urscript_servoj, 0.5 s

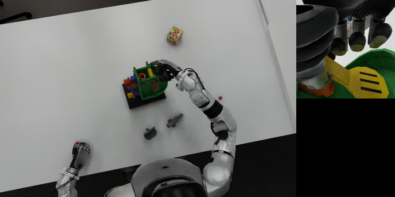R joints -51 -41 35 2 15 35 26, 386 -17 188, -12 82 -55, -99 -15 -1, 26, tips -8 -80 132, -9 -118 132, 2 -77 89, 16 -82 84, 33 -86 75. L joints 43 64 -6 6 104 17 47, 184 338 8, 65 42 -63, 54 -84 0, 23, tips -5 78 133, -7 114 132, 3 80 84, 18 83 80, 32 84 73. Camera 136 38 864, 24 -4 -97, -17 -99 0
servoj([-0.8871, -0.7103, 0.6100, 0.0394, 0.2588, 0.6101, 0.4493]) # right
rq_move(180) # right
set_thumb([-0.008, -0.080, 0.132]) # right
set_index([-0.009, -0.118, 0.132]) # right
set_middle([0.002, -0.077, 0.089]) # right
set_ring([0.016, -0.082, 0.084]) # right
set_little([0.033, -0.086, 0.075]) # right
servoj([0.7543, 1.1135, -0.0991, 0.0961, 1.8205, 0.3006, 0.8137]) # left
rq_move(189) # left
set_thumb([-0.005, 0.078, 0.133]) # left
set_index([-0.007, 0.114, 0.132]) # left
set_middle([0.003, 0.080, 0.084]) # left
set_ring([0.018, 0.083, 0.080]) # left
set_little([0.032, 0.084, 0.073]) # left

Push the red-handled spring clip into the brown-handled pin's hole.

rq_move(170) # right
servoj([0.7519, 1.1139, -0.0996, 0.0965, 1.8189, 0.2977, 0.8120]) # left
rq_move(247) # left
set_thumb([-0.004, 0.081, 0.132]) # left
set_index([-0.006, 0.110, 0.131]) # left
